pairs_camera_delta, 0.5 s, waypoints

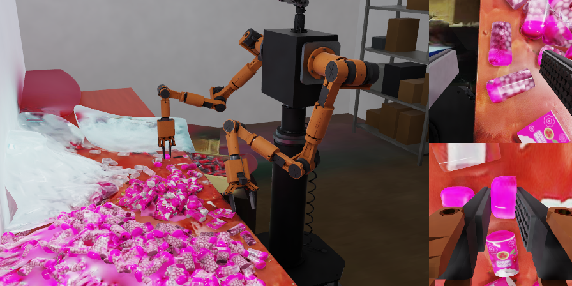R -244 64 2331, 0 94 35, 94 -11 32, 20. L 110 250 1685, 16 97 -19, -93 8 -35, 72. Camera 910, 0 -94 -34

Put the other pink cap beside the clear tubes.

R: position x=+0 y=+23 z=+9 rotation rx=+0.3 ry=+0.3 rz=-0.4 grip=-12 | L: position x=+2 y=+2 z=-2 rotation rx=-0.2 ry=+0.1 rz=-0.2 grip=+1
